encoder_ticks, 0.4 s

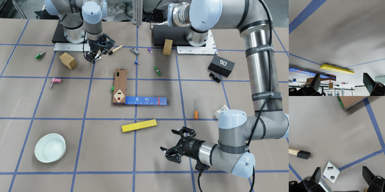R joints 102 -107 151 -128 -96 -49, 202 -217 48, -10 -11 -99, 88 -47 -3, 87. L joints -86 -143 -60 -104 54 -37, 670 130 65, -44 -62 -64, 81 -58 0, 87. Camera 891 -2 803, -51 5 -86, 1 100 5
3211,831,3760,589,960,1491,87,1072,425,1368,869,2661,1622,87

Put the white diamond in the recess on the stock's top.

3183,785,3801,632,957,1723,87,1072,425,1368,869,2661,1622,88
